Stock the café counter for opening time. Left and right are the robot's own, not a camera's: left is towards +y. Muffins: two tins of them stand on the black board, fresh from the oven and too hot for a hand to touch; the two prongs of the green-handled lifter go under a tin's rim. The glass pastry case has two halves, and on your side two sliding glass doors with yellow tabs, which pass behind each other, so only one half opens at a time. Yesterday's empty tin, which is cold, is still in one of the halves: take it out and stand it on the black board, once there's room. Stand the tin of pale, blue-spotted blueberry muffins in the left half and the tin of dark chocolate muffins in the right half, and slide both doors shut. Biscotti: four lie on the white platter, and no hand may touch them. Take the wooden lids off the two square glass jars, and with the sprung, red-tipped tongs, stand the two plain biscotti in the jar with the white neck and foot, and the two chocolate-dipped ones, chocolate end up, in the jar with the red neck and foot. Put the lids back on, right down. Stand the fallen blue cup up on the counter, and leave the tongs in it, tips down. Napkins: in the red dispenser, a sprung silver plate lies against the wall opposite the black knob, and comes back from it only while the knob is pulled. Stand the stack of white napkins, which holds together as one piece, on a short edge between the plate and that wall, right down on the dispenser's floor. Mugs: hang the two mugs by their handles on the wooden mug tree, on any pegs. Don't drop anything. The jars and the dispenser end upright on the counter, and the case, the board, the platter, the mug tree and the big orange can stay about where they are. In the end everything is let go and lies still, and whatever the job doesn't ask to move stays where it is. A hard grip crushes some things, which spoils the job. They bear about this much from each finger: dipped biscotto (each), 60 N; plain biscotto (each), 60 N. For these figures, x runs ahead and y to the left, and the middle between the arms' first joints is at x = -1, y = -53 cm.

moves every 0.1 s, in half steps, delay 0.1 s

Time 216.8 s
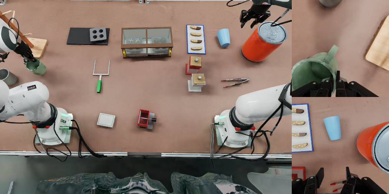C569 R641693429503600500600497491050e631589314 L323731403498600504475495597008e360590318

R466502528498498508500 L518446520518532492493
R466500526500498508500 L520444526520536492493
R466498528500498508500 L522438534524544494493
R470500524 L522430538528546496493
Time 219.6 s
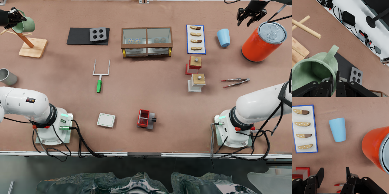C569 R637693432500600499600500492050e630590318 L338678431520572566577446535007e349597279

L494468520512506506493
L492472518510504504493
L490476516508502502493
L488478516508502502493
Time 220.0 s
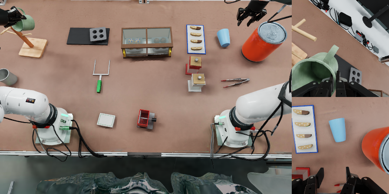C569 R637693432500600500600500492050e630590318 L338677431521571567579447531007e348597279

L488478516508502502493
L490478516508502502493
L490480514506500502493
L492484512
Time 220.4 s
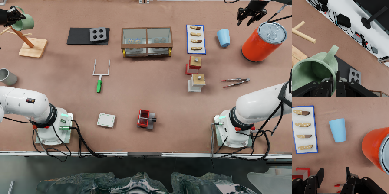C569 R637693432500600500600500492050e630590318 L338675432521569569579446529007e348597279

L496492508
L498498504
L500504502
L500504502
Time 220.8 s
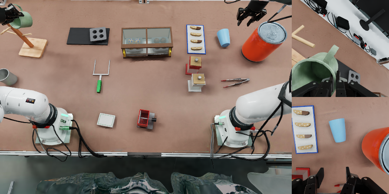C569 R637693432500600500600500492050e630590318 L337673433521568570579446528007e348597279

L500504502
L500504502
L500504502
L500506502
L498506502
L496506500
L496504500
L496502500
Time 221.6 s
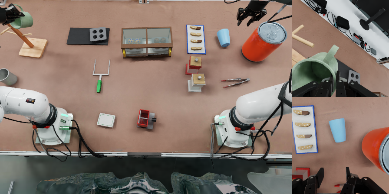C569 R637693432500600500600500492050e630590318 L337674433521569570579446529007e348597279

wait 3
L490502502498498500493
L482506504496494498493
L474510504494492498493
L470512504494490496493
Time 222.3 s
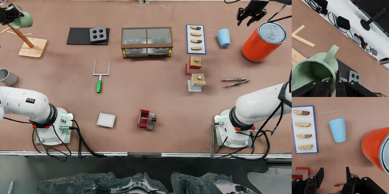C569 R637693432500600500600500492050e630590318 L336674434520569570579447530007e348597280

L470514504492490496493
L470514506492490496493
L478510504494492496493
L486506502496496496493
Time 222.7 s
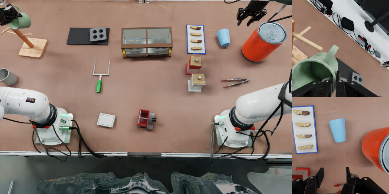C569 R637693432500600500600500492050e630590318 L332676435517571568578447535007e349595283

L494504500
L496502498
L498500496
L498500496
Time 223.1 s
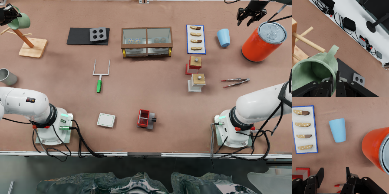C569 R637693432500600500600500492050e630590318 L331677435517571568577447536007e349595284

L498500496
hold
hold
L504498498
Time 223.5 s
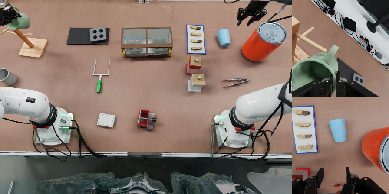C569 R637693432500600500600500492050e630590318 L330677435518571568576447536007e349595284

L490502500
L476508502
L462514502
L456518507
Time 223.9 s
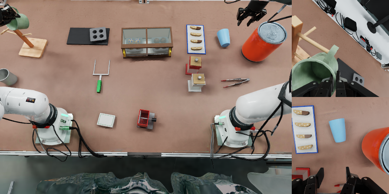C569 R637693432500600500600500492050e630590318 L328677434518571568575445537007e348595284

L456520509
L458520513
L472516512
L476514512
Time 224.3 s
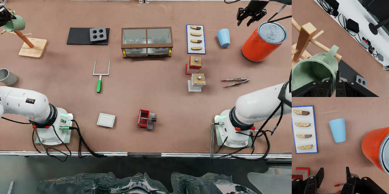C569 R637693432500600500600500492050e630590318 L322679434518571568575445537007e346595286

L480514510
L480514510
L482512508
L486516508
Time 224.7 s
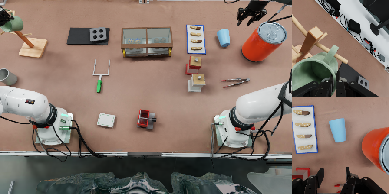C569 R637693432500600500600500492050e630590318 L318681435518571568575445538007e345595288

L492518508
L494522508
L496518508
L496512508
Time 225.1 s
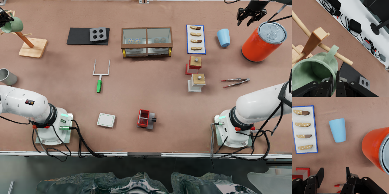C569 R637693432500600500600500492050e630590318 L317683435519571568575445537007e344595289

L498508508
L498504508
L498504508
L496504506
